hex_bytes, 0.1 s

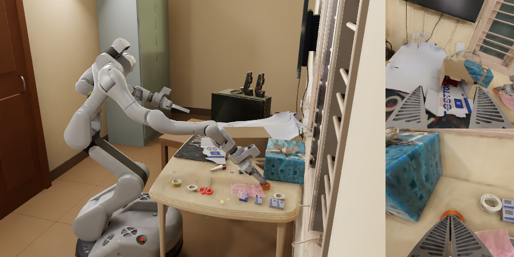R 368 866 1566, 69 73 -4, -5 0 -100, 0. L -28 648 2096, 94 32 -11, -1 -30 -95, 119. Camera 894, 0 34 94, 100 0 0

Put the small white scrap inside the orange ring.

8088017FE800800800E88800800800800800800029
